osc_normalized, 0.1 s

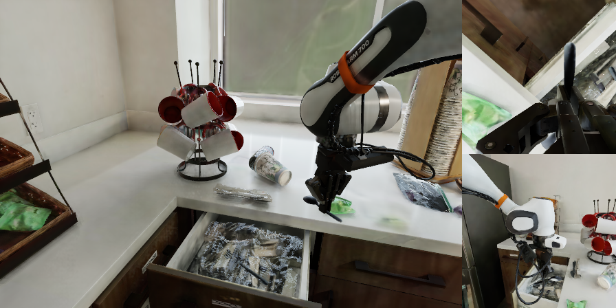R 393 -220 84, -1 1 -100, 23 97 1, 9. Camera 83 363 467, 70 -61 -37, -65 -76 1

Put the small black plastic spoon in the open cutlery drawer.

[0.075, 0.156, -0.005, -0.003, 0.000, 0.108, 0.99]
